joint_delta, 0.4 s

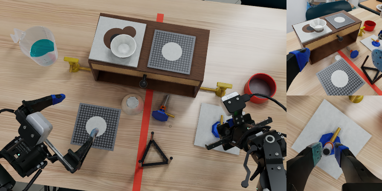R joints 5 35 -18 77 29 24 -41, 295 -202 57, 41 26 -87, 53 -84 0, 17. L joints 46 -33 -9 120 -22 -25 -6, 224 125 235, 79 -57 -23, -58 -81 0, 94. Camera 66 -31 899, 31 5 -95, 16 -99 0

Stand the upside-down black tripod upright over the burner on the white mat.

R502496496501496499499519
